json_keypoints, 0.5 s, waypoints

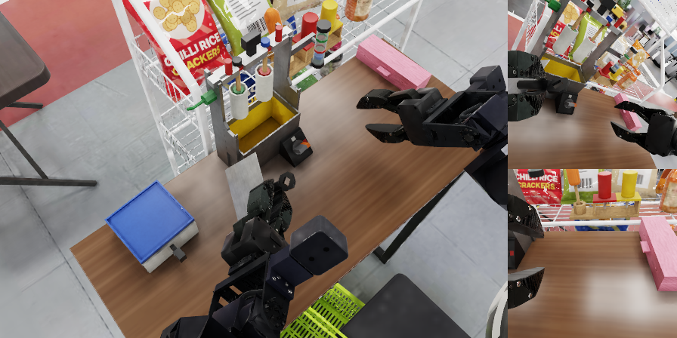R 416 -168 101, 71 0 -71, -71 -1 -71, 43. L 387 96 182, 56 -70 -44, -77 -23 -60, 13. Camera 178 310 774, 38 -31 -87, -65 -76 -1
{"right": {"points": [331.1, -168.7, 186.1, 438.2, -168.1, 123.5, 393.8, -168.6, 79.1]}, "left": {"points": [320.2, 180.5, 235.0, 374.4, 92.4, 172.2, 399.8, 100.1, 191.9]}}

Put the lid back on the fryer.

{"right": {"points": [331.2, -168.8, 186.2, 438.6, -168.2, 124.0, 393.8, -168.6, 79.0]}, "left": {"points": [315.9, 119.6, 226.9, 358.2, 39.0, 148.1, 366.7, 30.4, 164.0]}}
